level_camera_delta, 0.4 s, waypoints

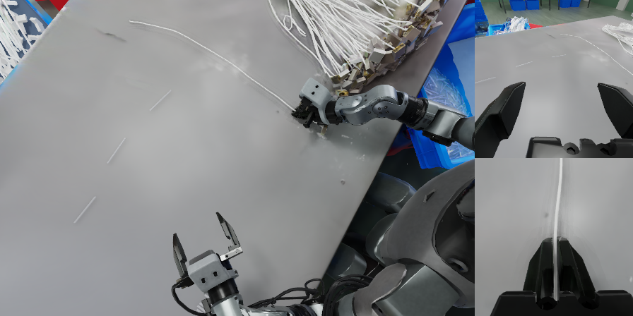R 154 752 280, -64 73 23, 52 18 84, 3. L -72 575 -12, -41 28 87, 90 -4 43, 82. Camera 773, 0 98 21, 100 0 0

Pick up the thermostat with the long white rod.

R496500497475492515497 L500500500
